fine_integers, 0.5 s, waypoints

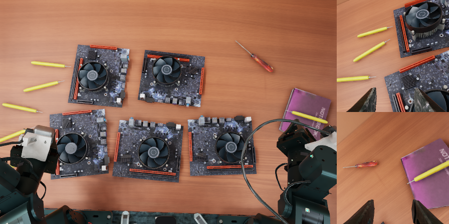R 272 -337 162, 80 -29 -53, -53 -75 -39, 35. L 231 316 151, 82 4 -57, -16 -94 -30, 34. Camera 148 1 863, 21 0 -98, 4 -100 1
27182,-33709,16195,-24695,10766,-14855,3497,23108,31571,15069,-25874,4259,-13424,3438

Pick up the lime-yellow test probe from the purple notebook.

29437,-37221,15773,-23146,15209,-10711,3433,23430,38425,14052,-25811,8315,-8882,3408
